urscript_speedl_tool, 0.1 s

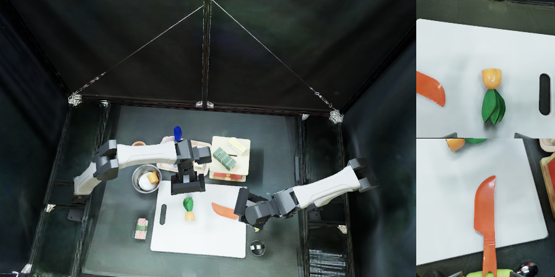R 200 1237 193, -44 89 11, 27 2 96, 59. L -43 1245 290, 10 77 -63, -99 4 -11, 73. Camera 1324, 2 93 38, 100 -2 0

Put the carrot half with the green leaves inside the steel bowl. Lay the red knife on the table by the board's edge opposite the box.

speedl(in_tool([-0.002, -0.004, 0.088, 0.00, 0.00, 0.00]), a=5) # right
rq_move(49) # right
speedl(in_tool([0.003, -0.001, 0.088, 0.00, 0.00, 0.00]), a=5) # left
rq_move(5) # left
